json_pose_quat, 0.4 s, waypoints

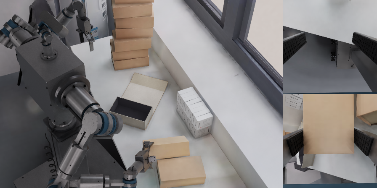R 287 -357 84, 71 41 -57, -32 -54 -78, 74. L 414 403 194, 2 -2 -100, 0 -100 2, 92. Camera -545 -1304 1840, 43 53 -73, 78 -63 0
{"right": {"position": [0.287, -0.357, 0.084], "rotation": [0.360, -0.827, 0.320, -0.290], "gripper": 0.074}, "left": {"position": [0.414, 0.403, 0.194], "rotation": [0.009, 1.000, -0.001, 0.009], "gripper": 0.092}}

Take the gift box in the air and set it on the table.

{"right": {"position": [0.292, -0.347, 0.116], "rotation": [0.360, -0.826, 0.321, -0.291], "gripper": 0.033}}
